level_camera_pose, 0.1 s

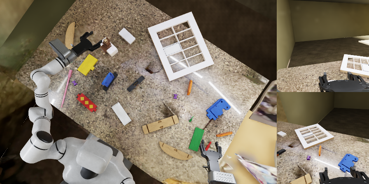R 344 929 -142, 11 57 81, 99 2 -14, 62. L -215 943 385, 67 29 68, 71 2 -70, 62. Camera 1163, 1 99 11, 100 -1 0
R586732214511557581599502486062 L446736346567529568571502430062

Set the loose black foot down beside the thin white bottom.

L449737345566534567571502429039
